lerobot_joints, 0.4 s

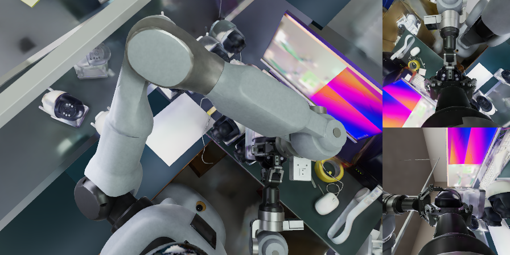R joints -82 50 1 135 113 4 5, 400 -6 384, 77 63 7, 5 4 -100, 90. L joints 115 78 -87 -99 -47 18 69, 382 -19 373, 2 2 -100, -64 76 0, 101. Camera 117 67 1182, 19 18 -96, 68 -73 0
{"right_j1.pos": -82.1, "right_j2.pos": 50.1, "right_j3.pos": 1.4, "right_j4.pos": 134.6, "right_j5.pos": 112.8, "right_j6.pos": 4.1, "right_j7.pos": 4.6, "right_grip.pos": 89, "left_j1.pos": 114.7, "left_j2.pos": 78.2, "left_j3.pos": -87.0, "left_j4.pos": -98.7, "left_j5.pos": -46.7, "left_j6.pos": 18.4, "left_j7.pos": 68.6, "left_grip.pos": 99}

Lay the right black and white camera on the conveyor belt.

{"right_j1.pos": -81.9, "right_j2.pos": 49.8, "right_j3.pos": 1.6, "right_j4.pos": 134.6, "right_j5.pos": 113.5, "right_j6.pos": 3.8, "right_j7.pos": 4.5, "right_grip.pos": 100, "left_j1.pos": 114.8, "left_j2.pos": 78.4, "left_j3.pos": -87.1, "left_j4.pos": -98.6, "left_j5.pos": -46.5, "left_j6.pos": 18.1, "left_j7.pos": 68.6, "left_grip.pos": 59}
